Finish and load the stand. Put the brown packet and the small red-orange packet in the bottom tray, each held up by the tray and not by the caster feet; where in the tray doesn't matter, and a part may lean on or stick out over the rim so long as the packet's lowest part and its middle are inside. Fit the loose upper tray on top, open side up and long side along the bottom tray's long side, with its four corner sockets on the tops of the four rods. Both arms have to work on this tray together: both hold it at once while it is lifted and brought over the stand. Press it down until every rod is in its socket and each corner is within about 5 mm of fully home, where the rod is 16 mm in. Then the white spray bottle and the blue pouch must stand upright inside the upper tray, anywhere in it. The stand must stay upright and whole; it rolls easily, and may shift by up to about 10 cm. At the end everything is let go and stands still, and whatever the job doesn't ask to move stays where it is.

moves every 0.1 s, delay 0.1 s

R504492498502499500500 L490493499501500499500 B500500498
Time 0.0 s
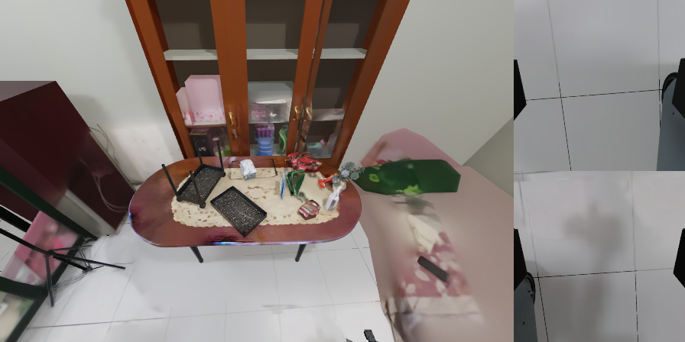C542 R605745266501597524600499499088e608631168 L400746246500597522600501499087e395623153 E500542

R510482496503499500500 L484487498503501497500
R517470491505498501500 L468477499505502496500
R522460489508497501500 L457469498505502495500
R526454486508497501500 L451463501506503495500
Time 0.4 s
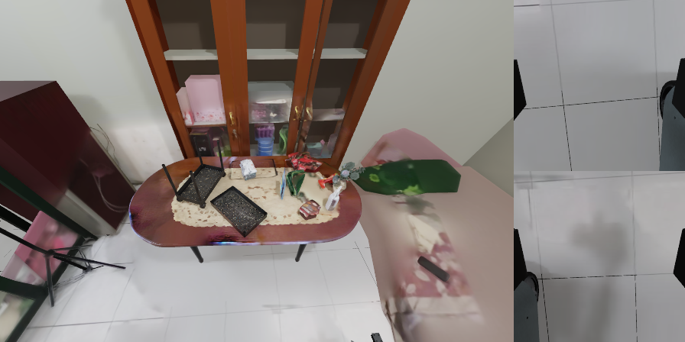C542 R608735264498595530600502502088e614626159 L390738248506596529600495499087e380617150 E500542

R526450485508496502500 L451459504506504495500
R527448486508496501500 L452456507505504496500
R527448486508496501500 L454455510505504496500
R526447488507495502500 L457454516504505497500
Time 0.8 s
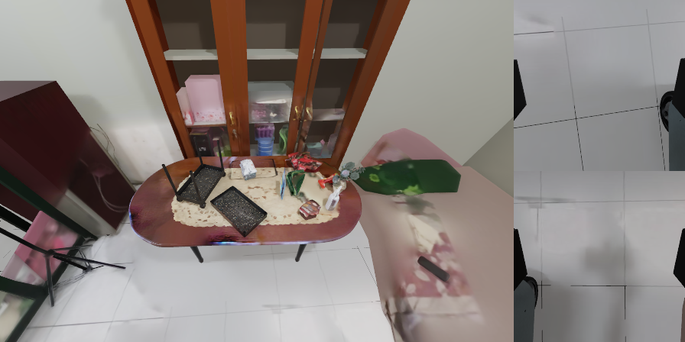C542 R618713259493590543600505507088e630609144 L369718252515591538599487494087e350598150 E500542

R525447489506495502500 L460454519503506498500
R524446492506495501500 L465452524503506499500
R523446493505494501500 L468452526502505500500
R522446498503494502500 L473452531501505500500
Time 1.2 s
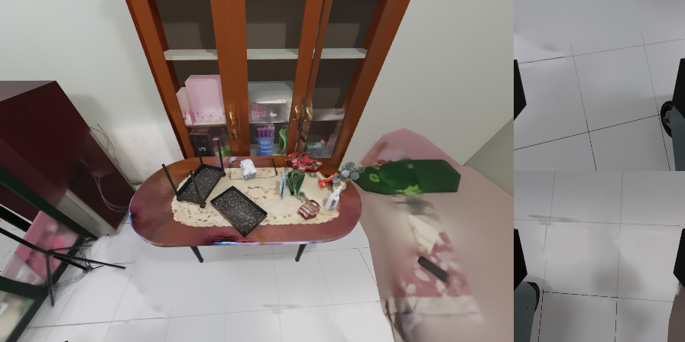C542 R629690255486584552599507514088e649585137 L353697263521588542598483487087e325572163 E500542

R520446501502494502500 L477453534501506501500e470445544
R517445508500493501500 L482453537500506502500
R515447512497493501500 L487453538499505502500
R510448522496493500500 L492450542499504503500
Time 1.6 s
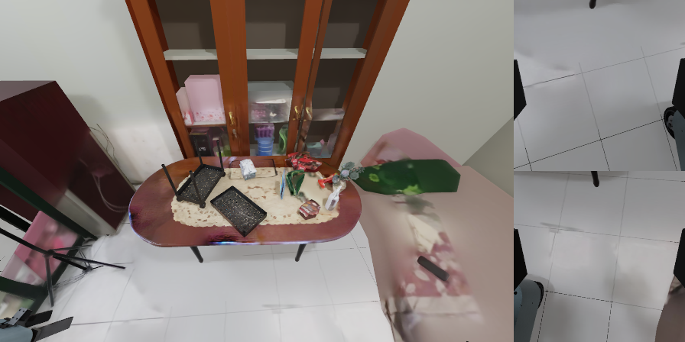C542 R637668257480583553597510521088e665561140 L344678277523588542597484480087e314553177 E500542

R507451528493493499500 L495449543499504503500
R502452534492494497500 L503448543498504503500
R499454537492496496500 L509447542497504504500
R495456539491496494500 L518448540496504504500
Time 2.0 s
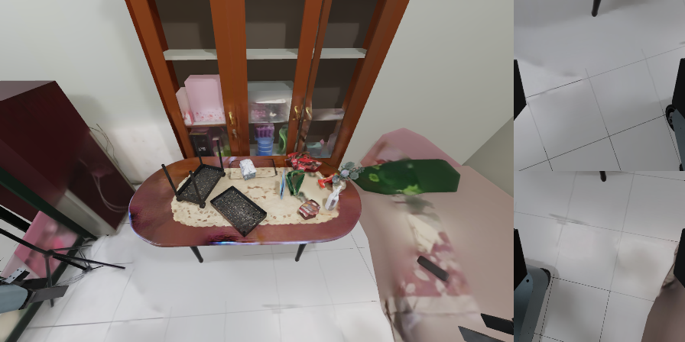C542 R641644270477588541595512528088e679549158 L344653296521591536596488474087e312550188 E500543

R492458541490497493500 L524449537494504504500
R488461541490498492500 L531452534493504505500
R486463541489498492500 L536453533493503505500
R486469536490498492500 L536460526493503505500
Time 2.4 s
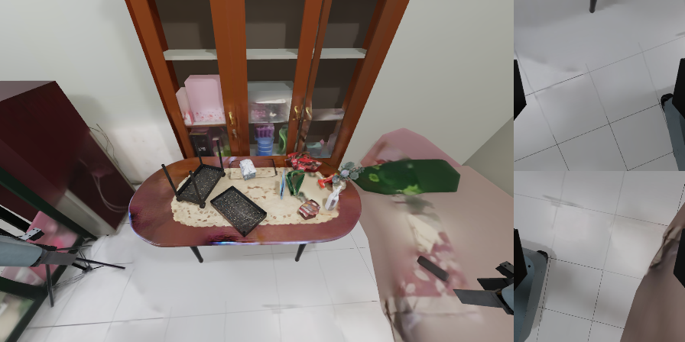C542 R638627286485596524596508528088e690541190 L356632310516596525595492471087e310546210 E500542

R487475531492499492500 L535466521494503505500
R490482523494499494500 L527476515495502503500
R492488517496499496500 L519485510497502502500
R495495508498499498500 L509493505
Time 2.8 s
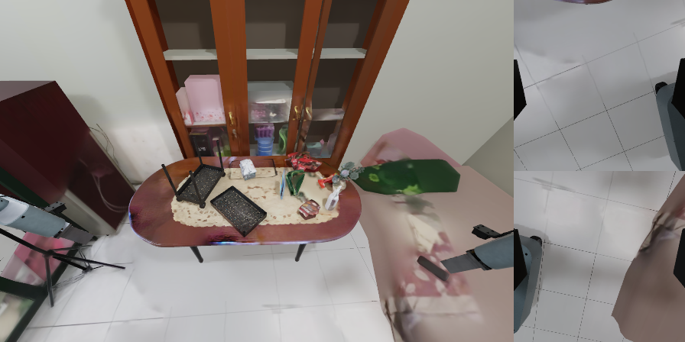C542 R634617298494599512596503528088e690531218 L369619318511598516595494469087e313538231 E500542

R497499502 L501499501
hold
hold
E363628
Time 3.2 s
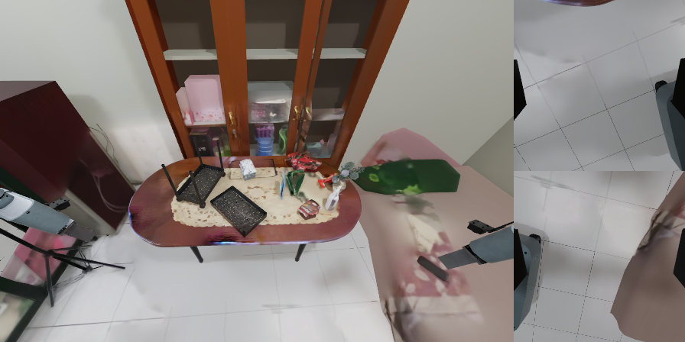C542 R633616300495599511596502528088e690529221 L371618319511598516595495468087e314537234 E497546

E363628
E411580
E477520
hold
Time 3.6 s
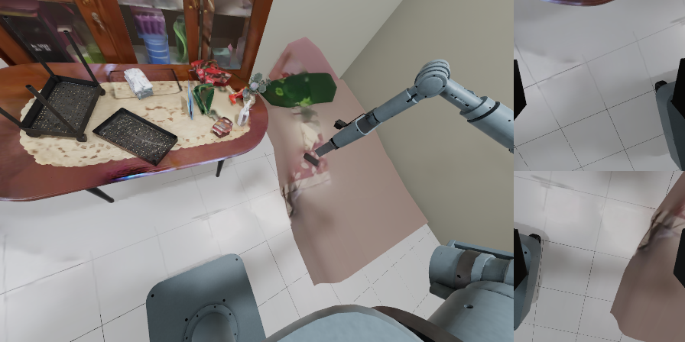C559 R600612338491599509579502561088e681525286 L349613261504598519600495505087e326532161 E473568

hold
B505502501
B509503502
B514505504
B517506504
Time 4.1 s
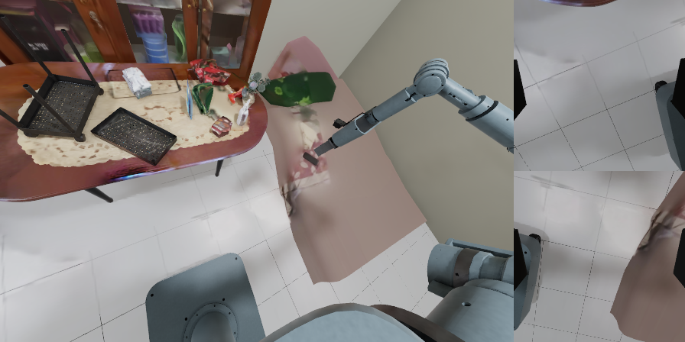C560 R600612339491599509579502561088e680525287 L348613261504598519600495505087e326532161 E473568

B518507504
B518507505
B518507505
B518507505
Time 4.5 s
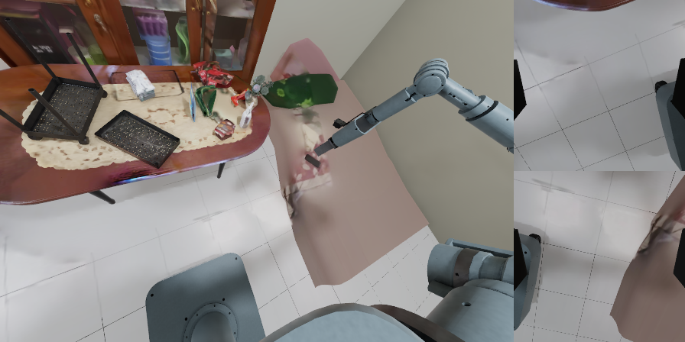C560 R598614340491599508578502562088e680527289 L348615259504598519600495506087e327535159 E473568

B518507505
B518507505
B518507505
B518507505
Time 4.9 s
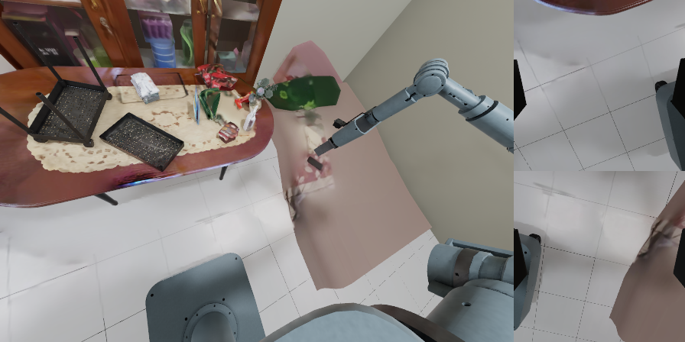C560 R599614342491599509579502561088e680527290 L347615262504598519600495506087e326534162 E473568

B518507505
B518507505
B518507505
B518506505
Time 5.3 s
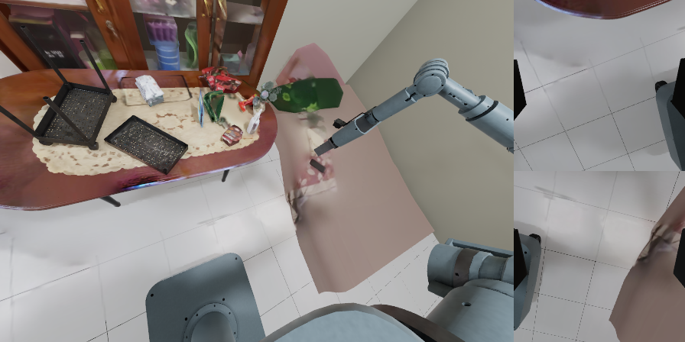C559 R601612340491599509579502562088e682525289 L350613259504598519600495506087e329533159 E473568

B518506505
B518506505
B518507505
B518507505
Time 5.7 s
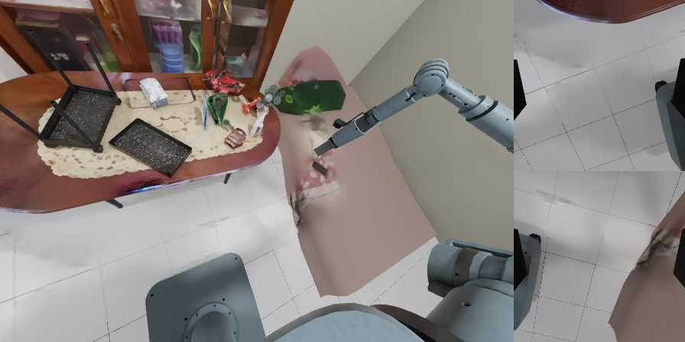C560 R600615339491599508578502562088e681528288 L349616258504598519600495506087e328535158 E473568

B518507505
B518507505
B518507505
B518507505
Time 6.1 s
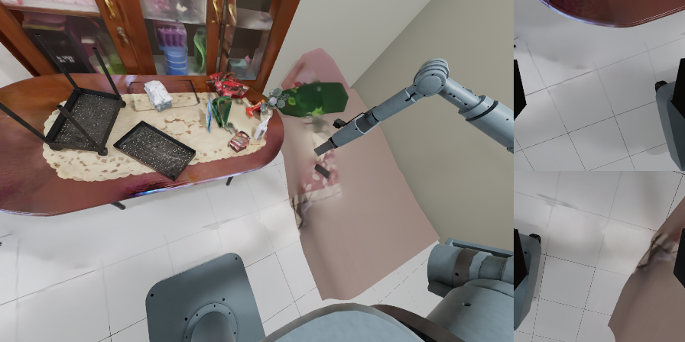C560 R600617343491599509579502561088e681530291 L349618264504598519600495505087e327537164 E473568

B518507505
B518507505
B518507505
B518507505
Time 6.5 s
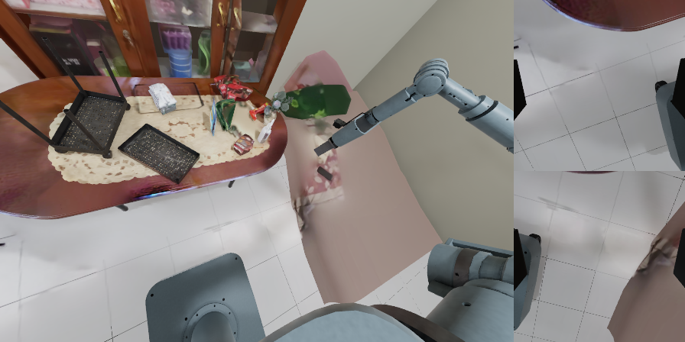C560 R601610340491599509579502561088e682523288 L350612261504598519600495505087e328531161 E473568

B518507505
B518507505
B518506505
B518506505
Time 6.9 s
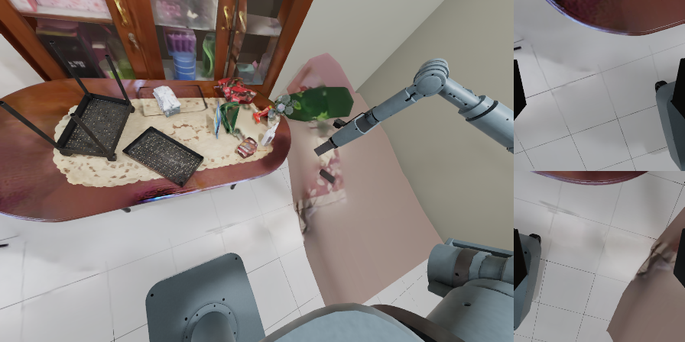C560 R599613341491599509579502562088e680526290 L348615261504598519600495506087e327534161 E473568

B518506505
B519507505
B519507505
B519507505
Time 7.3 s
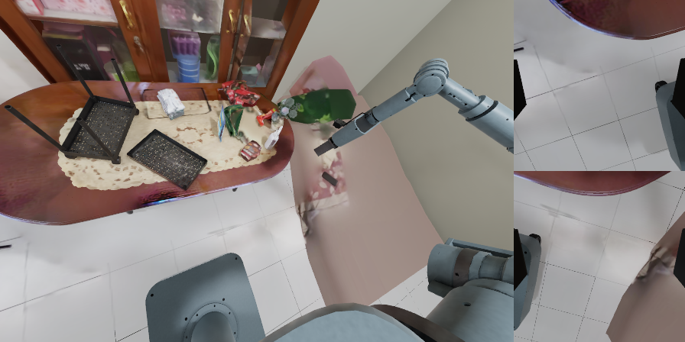C560 R601614342491599509579502562088e682528290 L350616262504598519600495506087e328535162 E473568

B518507505
B518507505
B518507505
B518507505
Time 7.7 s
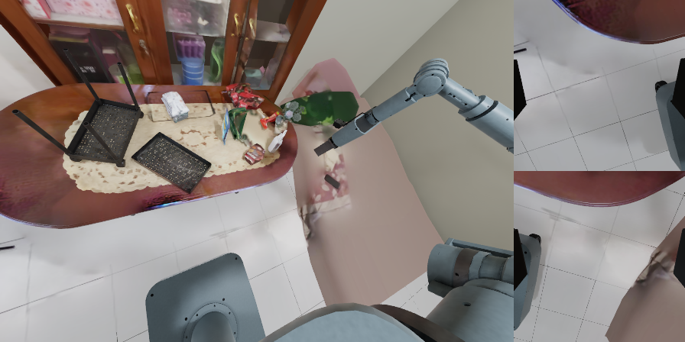C559 R598616339491599509580502560088e679529286 L346618263504598518600495504087e323537163 E473568

B518507505
B518507505
B518507505
B518506505
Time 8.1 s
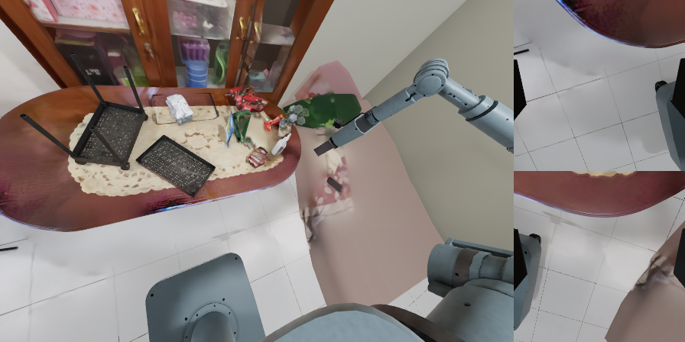C560 R600613340491599509579502561088e682526288 L349615260504598519600495506087e328534161 E473568

B518506505
B518506505
B518507505
B518507505
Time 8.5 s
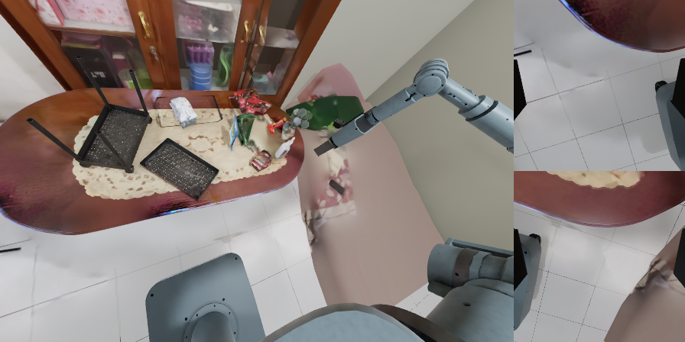C560 R598615344491599509580502561088e678528292 L346616267504598519600495504087e323536168 E473568

B518507505
B518507505
B518507505
B518507505
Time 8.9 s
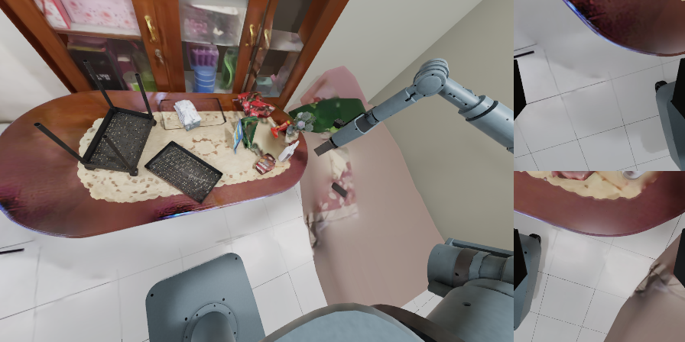C560 R602614340491599509579502562088e683527289 L351615260504598519600495506087e329535160 E473568

B519507505
B519507505
B519507505
B518506505
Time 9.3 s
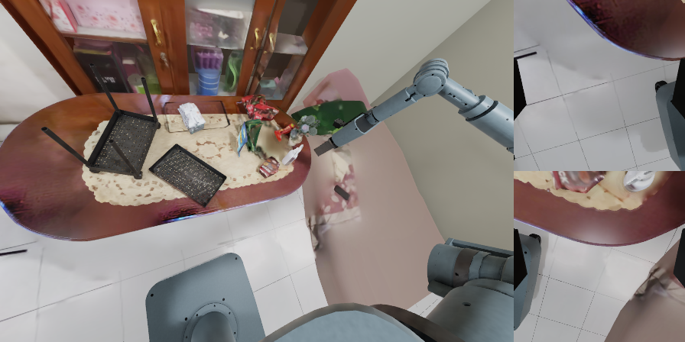C559 R595613343491599509579502562088e676526291 L344614263504598519600495506087e323534163 E473568

B518506505
B518506505
B518507505
B518507505
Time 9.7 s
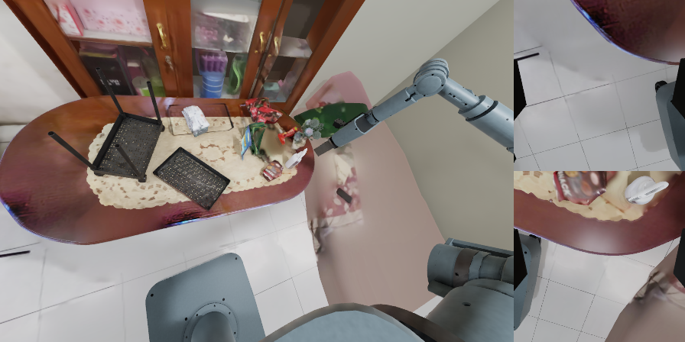C560 R600614343491599509579502561088e681527291 L349615264504598519600495505087e327535165 E473568

B518507505
B518507505
B518507505
B518507505
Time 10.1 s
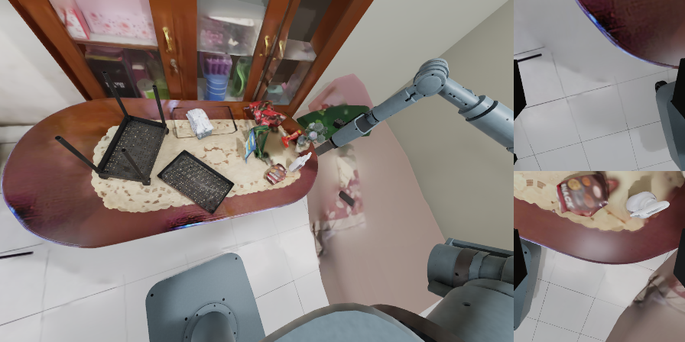C560 R601614340491599509579502561088e682527288 L350615260504598519600495505087e328535160 E473568

B518507505
B518506505
B518506505
B519506505
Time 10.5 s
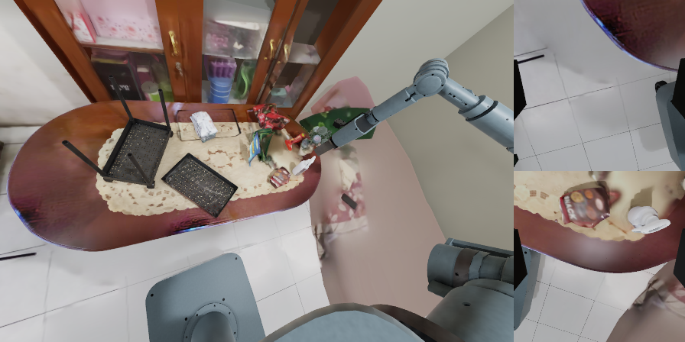C560 R600609339491599508578502563088e683522289 L351610255504598519600495507087e331529155 E473568

B519507505
B519507505
B518507505
B518507505
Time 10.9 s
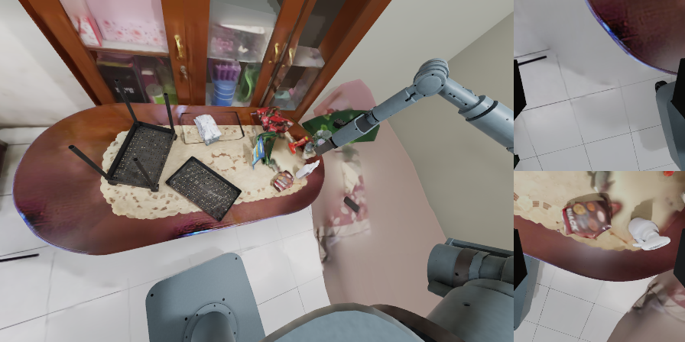C560 R600613340491599508578502562088e682526289 L350614259504598519600495506087e329534159 E473568

B518507505
B518507505
B518507505
B518506505
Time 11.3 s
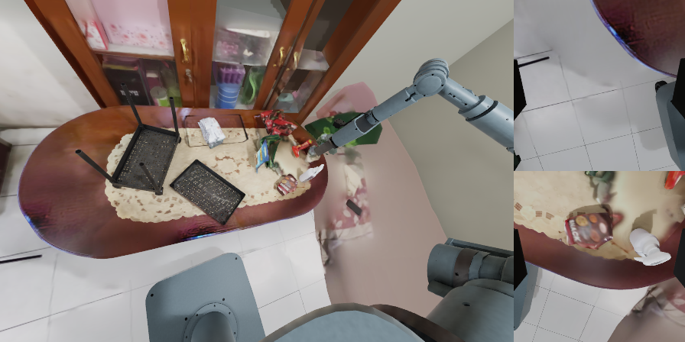C560 R600614340491599508578502562088e681527289 L349616259504598519600495506087e328535159 E473568

B518506505
B518506505
B518507505
B519507505
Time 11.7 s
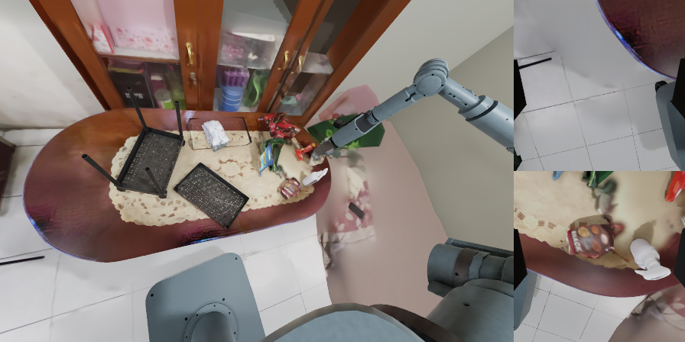C560 R596613340491599509578502562088e677526289 L345614259504598519600495506087e324534159 E473568

B519507505
B519507505
B518507505
B518507505
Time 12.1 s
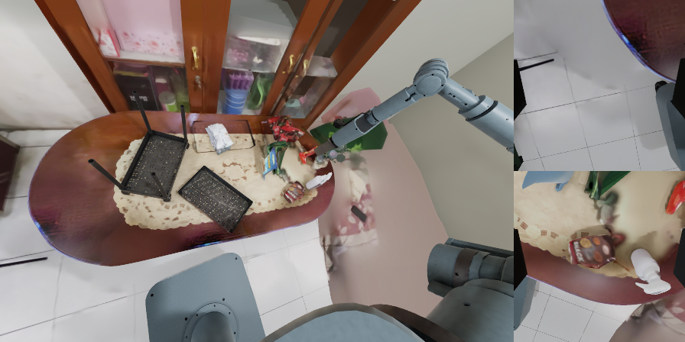C560 R597614344491599509579502561088e678527292 L346615265504598519600495505087e324534165 E473568

B518506505
B518506505
B518506505
B518507505
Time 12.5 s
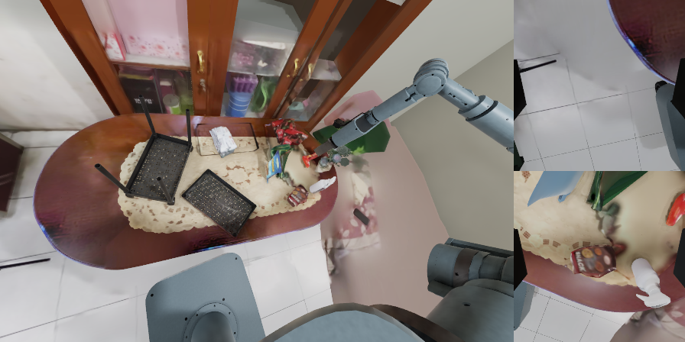C559 R602613341491599509579502562088e684526290 L352614261504598519600495506087e330534161 E473568

B518507505
B518507505
B514505504
B509503502
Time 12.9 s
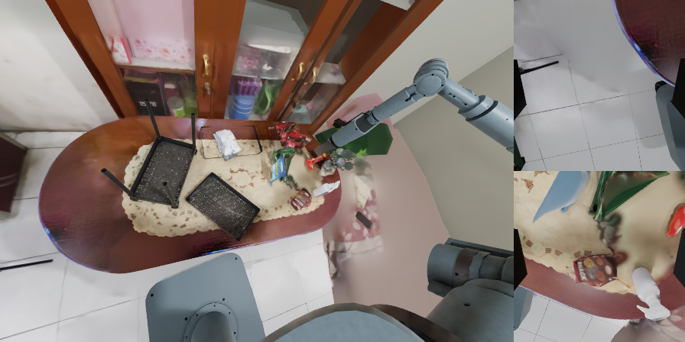C560 R599614339491599509579502562088e681527288 L348615259504598519600495506087e327534159 E473568

B505502501
hold
hold
hold
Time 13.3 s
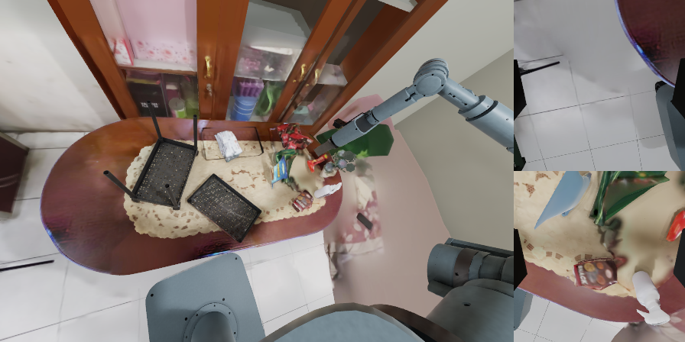C560 R596616340491599509579502561088e677529287 L345617261504598519600495505087e323536162 E473568

hold
R507508506500502500466
R513516512500503500466
R520525518502513499484
R526532522503523498500
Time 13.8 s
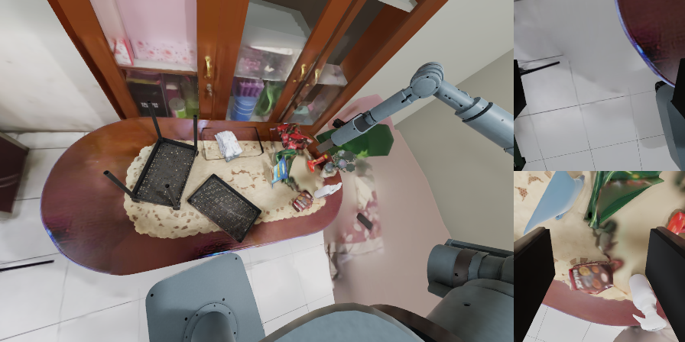C560 R600620344491599510583501556054e677529287 L345617261504598519600495505087e323536162 E473568

R526533521503529497500
R525532520504533497500
R523531518503534496500
R522530518502536496500
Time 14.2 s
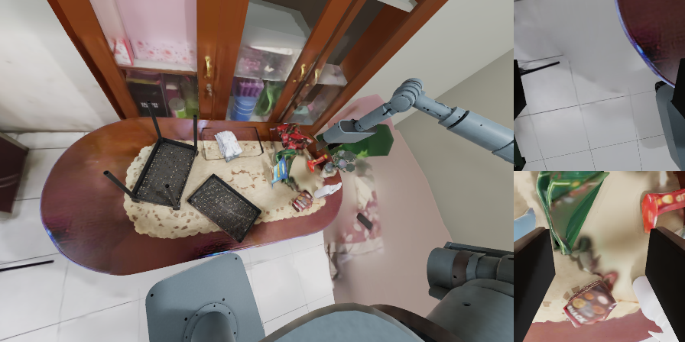C560 R611634353502598517599496511054e676530290 L345617261504598519600495505087e323536161 E473568

R520530518502536495500
R521530517502536494500
R520531517501535494500
R520531517500536494500
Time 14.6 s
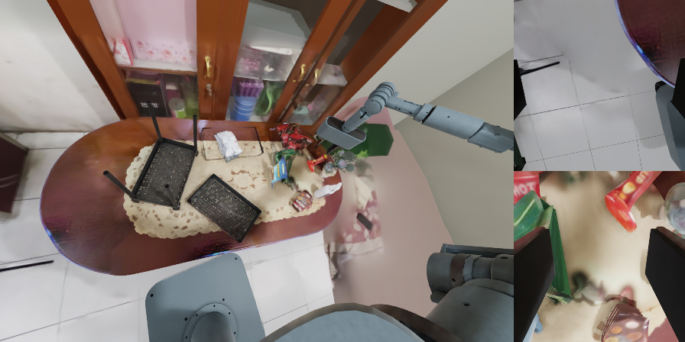C560 R621647362519597514588489454054e667531302 L345617261504598519600495505087e323536161 E473568

R520532518500536495500
R520533517499535495500
R519534514498529495500
R518536512498523497500
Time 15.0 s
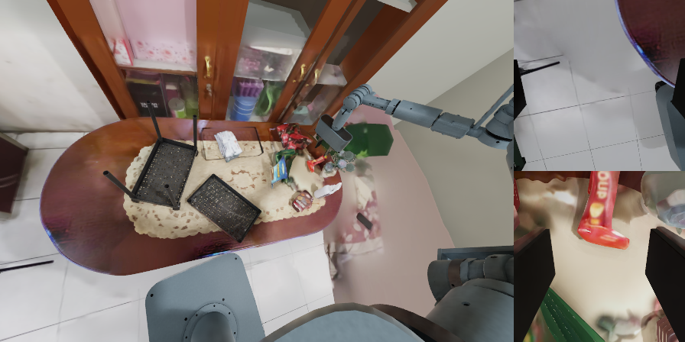C560 R631661369532595499550482415054e655538314 L345617261504598519600495505087e323536161 E473568

R515530507499514498500
R511524503499506499500
R505512501
R501503499
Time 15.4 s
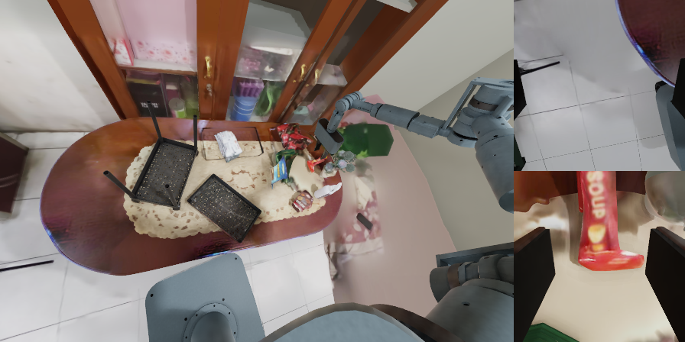C560 R637672371533594491533479408054e648547318 L345617261504598519600495505087e323536161 E473568

hold
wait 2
R502514502
R504527504
R508536500500501499500
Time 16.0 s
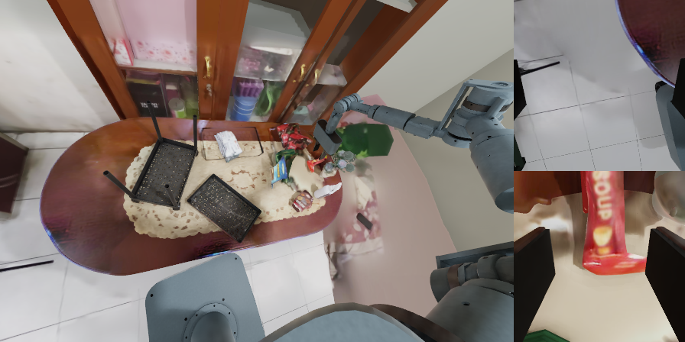C560 R638676372533594491533480408054e646549319 L345617261504598519600495505087e323536161 E473568

R511541498
R510533496
R508524496
R505512498500500500460
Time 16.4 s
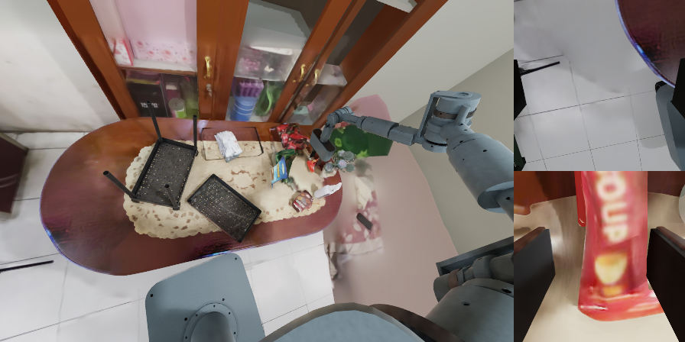C560 R642691372534594491532480407054e642558320 L345617261504598519600495505087e323536161 E473568

R501503499500500500460
R500500500499500500464
R500500500500500500479
R500500500500500500479
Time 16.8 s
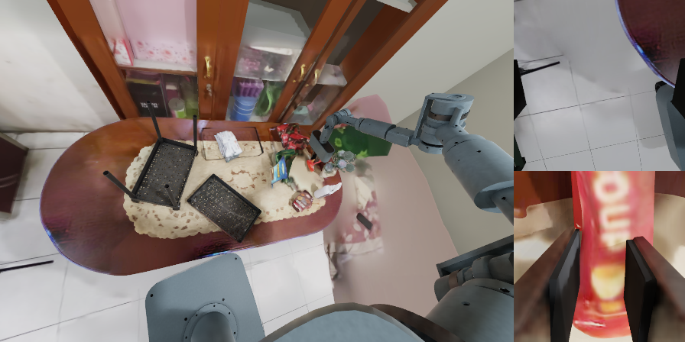C560 R642693372534594491532479408021e642560320 L345617261504598519600495505087e323536161 E473568

R501500499500500500479
hold
hold
hold
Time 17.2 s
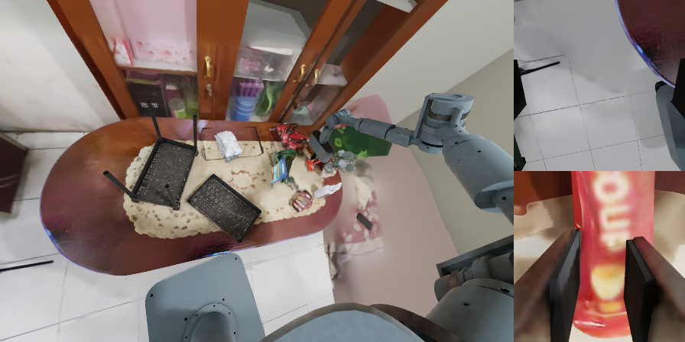C560 R642693372534594491532480407021e642559320 L345617261504598519600495505087e323536161 E473568

hold
R496488500
R493477500499499500490
R482464502500494500490
R472455501501490500490
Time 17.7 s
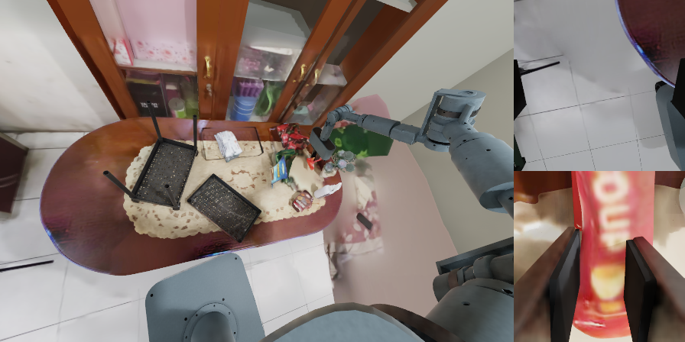C560 R638686372533594492535480408021e643555320 L345617261504598519600495505087e323536161 E473568

R463455501500486501490
R458458501500483501490
R455462501501482500490
R453466501501480500490
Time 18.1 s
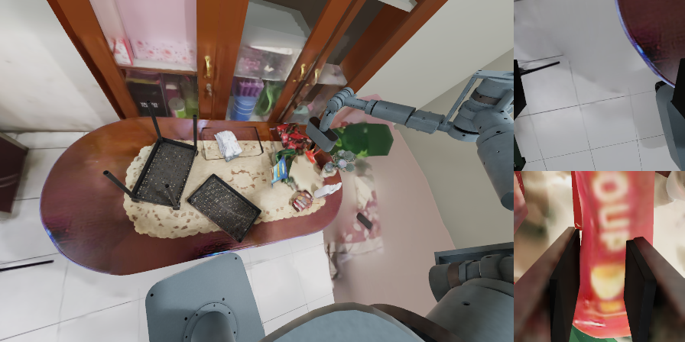C560 R623667371534594499554480418021e644543321 L345617261504598519600495505087e323536161 E473568

R451469500500479501490
R450471499500479500490
R449473499501478500490
R449475498500478500490
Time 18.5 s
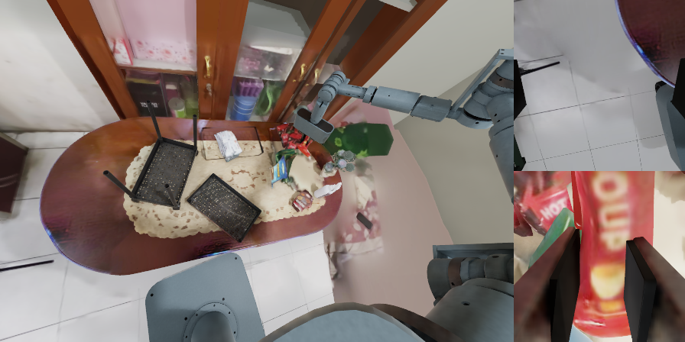C560 R604656371533594508574480436021e640536323 L345617261504598519600495505087e323536161 E473568

R449478495500478500490
R447480493500478501490
R447483490500478500490
R446485488501478500490
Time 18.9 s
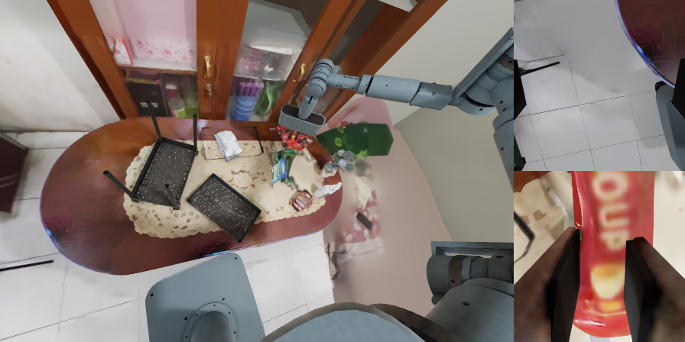C560 R580646369527594520593480469021e630530327 L345617261504598519600495505087e323536161 E473568

R446490484500478500490
R446493481500479500490
R447498478500480500490
R448502475500480500490
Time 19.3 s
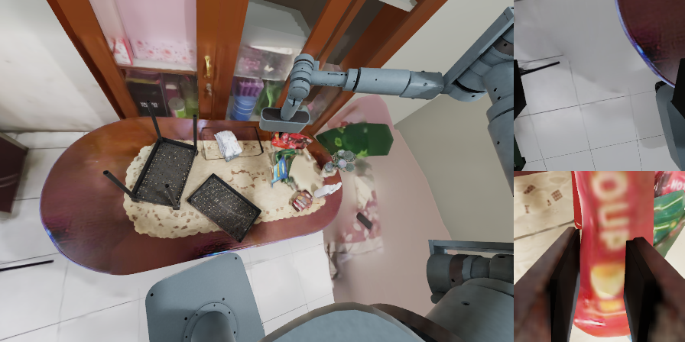C560 R557642362520594528598479500021e618527330 L345617261504598519600495505087e323536161 E473568

R449508471500482500490
R450511469500483500490
R450513469500482500490
R450514470500482500490
